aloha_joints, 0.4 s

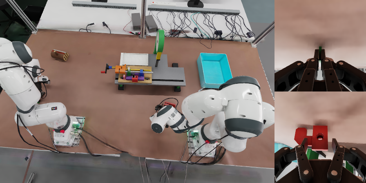R joints 92 10 -12 -154 -60 130 -34, 198 -237 52, 65 -31 -70, 26 95 -17, 57. L joints 16 27 23 -137 25 125 25, 182 831 20, -70 7 -71, -10 -100 0, 6. Camera -163 -22 1113, 41 2 -91, 7 -100 1
[0.285, 0.467, 0.407, -2.392, 0.430, 2.189, 0.443, 0.06, 1.605, 0.181, -0.213, -2.682, -1.049, 2.268, -0.600, 0.65]

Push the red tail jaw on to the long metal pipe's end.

[0.285, 0.467, 0.407, -2.392, 0.430, 2.189, 0.443, 0.01, 1.595, 0.209, -0.227, -2.680, -1.091, 2.293, -0.557, 0.65]
